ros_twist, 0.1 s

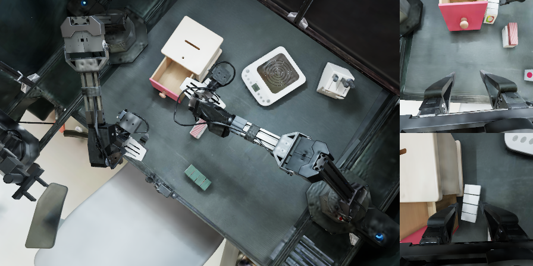R 19 107 48, 42 27 -87, 5 -96 -27, 47. L -222 185 81, 59 8 -80, 10 -99 -2, 56. Camera -243 -85 1218, 12 9 -99, 61 -79 0

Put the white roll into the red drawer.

right_twist: {linear: {x: -0.003, y: 0.003, z: -0.003}, angular: {x: -0.46, y: -0.02, z: 0.01}}
right_gripper: {position: 0.047}
left_twist: {linear: {x: 0.000, y: 0.000, z: 0.000}, angular: {x: 0.00, y: 0.00, z: 0.00}}
left_gripper: {position: 0.056}
